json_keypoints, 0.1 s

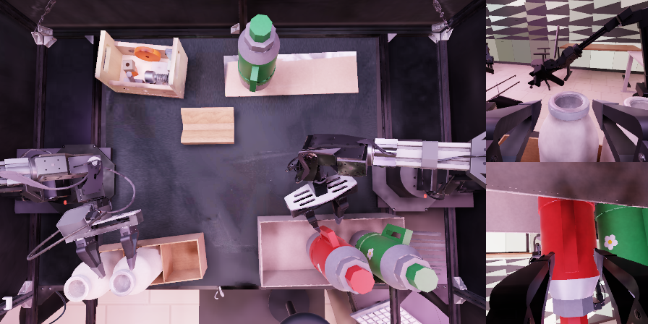R -111 -192 175, -72 -27 -64, 35 -94 0, 39. L -188 265 241, -97 -23 -1, -23 97 0, 55. Camera -13 -3 857, 7 0 -100, -2 -100 0
{"right": {"points": [-24.5, -159.5, 251.4, -121.2, -164.7, 174.5, -100.2, -220.1, 174.7]}, "left": {"points": [-71.4, 293.0, 242.1, -196.8, 301.5, 241.6, -179.5, 228.9, 241.3]}}

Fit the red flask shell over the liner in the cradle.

{"right": {"points": [-31.1, -160.9, 243.9, -127.8, -166.4, 167.1, -106.6, -221.9, 167.3]}, "left": {"points": [-79.4, 290.8, 237.5, -204.8, 299.6, 237.0, -187.5, 226.6, 236.9]}}
